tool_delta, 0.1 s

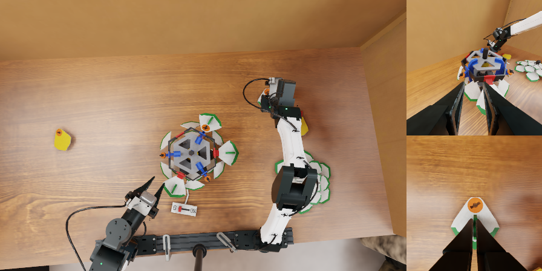R 276 1087 285, -1 89 46, 100 1 1, 5. L -131 857 -39, 51 32 80, 84 2 -54, 31. Camera 1115, 1 99 12, 100 -1 0

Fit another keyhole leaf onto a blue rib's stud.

R520470426508509481495 L532507515463488519507
